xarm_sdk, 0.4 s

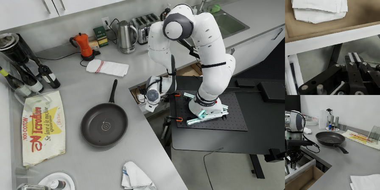R 283 -100 190, -12 -42 -90, -93 -27 25, 0. Camera 359 527 1218, 3 -56 -83, -100 -5 0
arm.set_servo_cartesian([282.8, -100.0, 190.2, 164.3, -21.1, -68.0])
arm.set_gripper_position(1)

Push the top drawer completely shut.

arm.set_servo_cartesian([306.8, -170.8, 145.0, 164.1, -30.4, -58.6])
